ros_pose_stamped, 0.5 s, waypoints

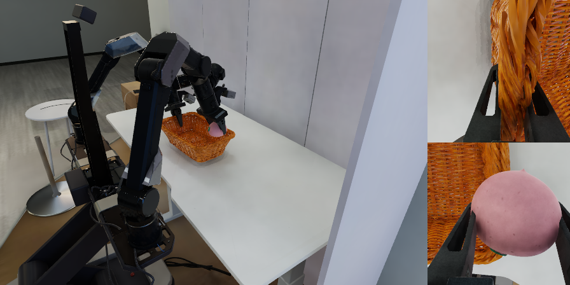R 358 -155 154, 37 4 -93, 9 -100 -1, 57. L 346 117 71, 2 -45 -89, 8 -89 45, 18. Camera -146 -888 581, 49 73 -48, 83 -56 -1
right_pose: {position: {x: 0.3575, y: -0.1553, z: 0.1543}, orientation: {x: -0.981, y: -0.044, z: -0.189, w: 0.013}}
right_gripper: {position: 0.0574}
left_pose: {position: {x: 0.3462, y: 0.1171, z: 0.0713}, orientation: {x: 0.972, y: 0.039, z: 0.000, w: 0.231}}
left_gripper: {position: 0.0178}

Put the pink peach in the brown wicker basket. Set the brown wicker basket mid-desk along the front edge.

right_pose: {position: {x: 0.3463, y: -0.0950, z: 0.1543}, orientation: {x: -0.977, y: -0.090, z: -0.190, w: 0.019}}
right_gripper: {position: 0.0163}
left_pose: {position: {x: 0.3513, y: 0.0524, z: 0.0731}, orientation: {x: 0.972, y: -0.018, z: -0.006, w: 0.234}}
left_gripper: {position: 0.0000}
